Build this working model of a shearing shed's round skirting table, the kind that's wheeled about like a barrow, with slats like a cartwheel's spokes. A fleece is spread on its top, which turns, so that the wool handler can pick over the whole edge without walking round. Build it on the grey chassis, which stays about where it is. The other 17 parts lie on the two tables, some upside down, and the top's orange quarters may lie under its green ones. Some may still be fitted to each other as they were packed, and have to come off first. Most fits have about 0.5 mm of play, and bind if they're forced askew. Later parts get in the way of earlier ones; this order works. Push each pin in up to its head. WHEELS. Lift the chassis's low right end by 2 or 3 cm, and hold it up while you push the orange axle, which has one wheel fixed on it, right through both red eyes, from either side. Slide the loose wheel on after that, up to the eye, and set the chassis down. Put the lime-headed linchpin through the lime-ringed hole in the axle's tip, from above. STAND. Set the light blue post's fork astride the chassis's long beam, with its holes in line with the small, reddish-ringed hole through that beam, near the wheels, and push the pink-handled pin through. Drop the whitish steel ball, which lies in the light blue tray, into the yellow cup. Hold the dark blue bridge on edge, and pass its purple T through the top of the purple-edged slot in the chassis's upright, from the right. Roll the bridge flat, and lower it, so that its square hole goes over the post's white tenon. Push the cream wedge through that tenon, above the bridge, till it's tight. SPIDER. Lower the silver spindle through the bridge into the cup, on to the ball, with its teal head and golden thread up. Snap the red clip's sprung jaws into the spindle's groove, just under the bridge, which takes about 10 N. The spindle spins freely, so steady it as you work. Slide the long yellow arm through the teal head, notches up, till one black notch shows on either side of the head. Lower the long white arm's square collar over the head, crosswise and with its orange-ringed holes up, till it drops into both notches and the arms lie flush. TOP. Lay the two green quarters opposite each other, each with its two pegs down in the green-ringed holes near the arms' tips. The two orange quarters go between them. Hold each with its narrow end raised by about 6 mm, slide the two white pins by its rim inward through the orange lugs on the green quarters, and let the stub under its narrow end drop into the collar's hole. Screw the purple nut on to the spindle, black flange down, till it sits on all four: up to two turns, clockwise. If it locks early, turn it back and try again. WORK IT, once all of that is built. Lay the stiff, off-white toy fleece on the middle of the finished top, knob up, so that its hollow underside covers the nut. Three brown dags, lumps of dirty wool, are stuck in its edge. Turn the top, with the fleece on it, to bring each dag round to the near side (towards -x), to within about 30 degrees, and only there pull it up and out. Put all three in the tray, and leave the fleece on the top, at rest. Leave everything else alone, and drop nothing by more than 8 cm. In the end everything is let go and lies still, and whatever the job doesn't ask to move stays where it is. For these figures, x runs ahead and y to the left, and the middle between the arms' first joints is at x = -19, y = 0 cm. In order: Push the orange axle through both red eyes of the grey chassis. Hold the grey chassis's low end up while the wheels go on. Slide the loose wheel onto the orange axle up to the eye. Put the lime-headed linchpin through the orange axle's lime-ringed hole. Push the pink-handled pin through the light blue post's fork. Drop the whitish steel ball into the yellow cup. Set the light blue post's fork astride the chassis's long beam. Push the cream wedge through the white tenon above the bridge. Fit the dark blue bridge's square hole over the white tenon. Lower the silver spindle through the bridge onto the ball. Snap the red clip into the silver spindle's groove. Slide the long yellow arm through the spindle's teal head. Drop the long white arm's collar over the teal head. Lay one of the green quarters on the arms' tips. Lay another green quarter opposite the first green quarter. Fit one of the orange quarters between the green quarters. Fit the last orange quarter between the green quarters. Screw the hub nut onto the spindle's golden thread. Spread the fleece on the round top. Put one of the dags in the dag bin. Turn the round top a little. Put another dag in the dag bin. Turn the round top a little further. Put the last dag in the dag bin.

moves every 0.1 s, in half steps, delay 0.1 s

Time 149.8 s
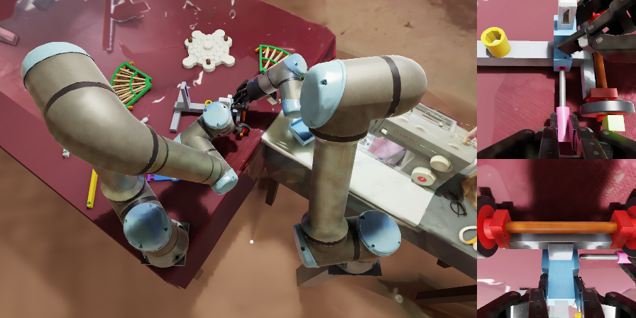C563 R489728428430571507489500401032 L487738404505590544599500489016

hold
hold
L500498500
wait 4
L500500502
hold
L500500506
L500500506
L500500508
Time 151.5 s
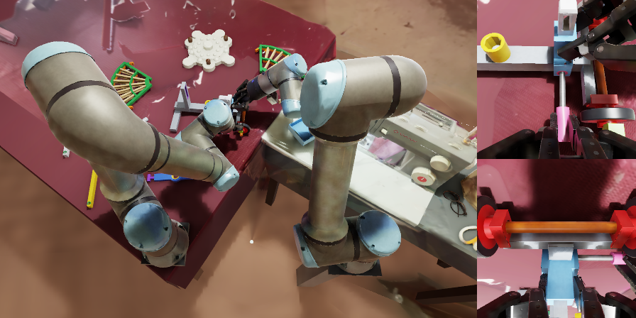C563 R489728428430571507489500401032 L488737406505590544599499489016

L500500506
L500502506
L500502506
L500500506
L500500506
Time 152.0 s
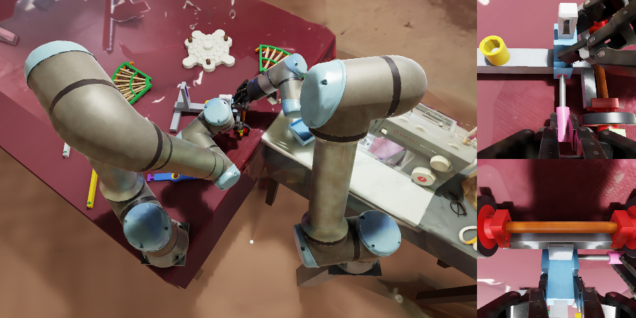C563 R489728428430571507489500401032 L488737407505590544599499489016

L500500504
L500502504
L500500506
L500500506
L500500506
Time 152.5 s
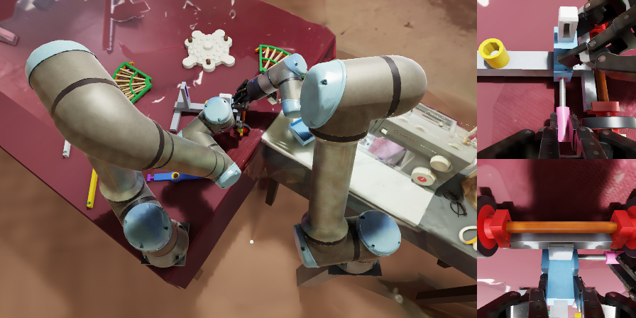C563 R489728428430571507489500401032 L488737408505590544599499489016

L500500504
hold
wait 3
L500500502
L500500504
L502500508
